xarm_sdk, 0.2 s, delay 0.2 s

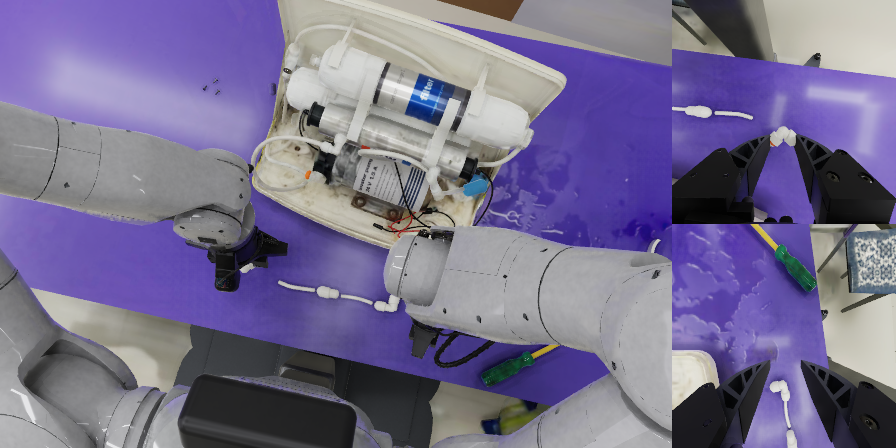R 185 -171 75, -15 -18 -97, -98 15 12, 40. L 208 132 49, -19 -4 -98, -12 99 -1, 36. Camera 150 -32 945, 16 4 -99, 21 -98 0
right.set_servo_cartesian([185.1, -170.6, 75.3, 172.7, -11.5, -97.1])
right.set_gripper_position(374)
left.set_servo_cartesian([208.1, 132.0, 48.8, -179.2, -11.3, -173.5])
left.set_gripper_position(342)

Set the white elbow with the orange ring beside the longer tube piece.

right.set_servo_cartesian([185.0, -170.4, 75.2, 172.7, -11.5, -97.1])
right.set_gripper_position(375)
left.set_servo_cartesian([192.3, 106.3, 47.0, -178.9, -10.7, -215.5])
left.set_gripper_position(296)
